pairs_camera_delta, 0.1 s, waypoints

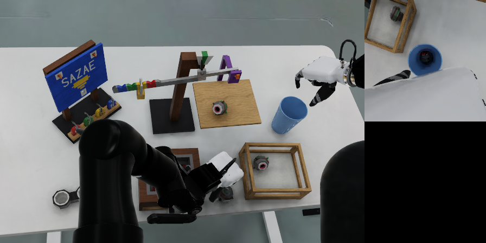R 337 -71 948, -40 61 69, -40 -79 46, 55, tips -45 113 187, -44 185 202, -49 123 148, -68 130 137, -88 137 128. L 113 182 922, 12 70 70, 71 -55 43, 55, tips 35 102 189, 37 191 199, 43 125 148, 65 130 140, 85 134 133. Camera 850, 13 -50 -86

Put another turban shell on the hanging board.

R: position x=-1 y=+1 z=+0 rotation rx=+0.0 ry=+0.2 rz=-0.1 grip=+5 thumb thumb_x=+0 thumb_y=+0 thumb_z=+0 index index_x=+0 index_y=-1 index_z=+0 | L: position x=+0 y=+6 z=+5 rotation rx=-0.1 ry=+0.1 rz=+0.0 grip=+5 thumb thumb_x=+0 thumb_y=+1 thumb_z=+0 index index_x=+0 index_y=-1 index_z=+0 middle middle_x=+0 middle_y=+0 middle_z=+0
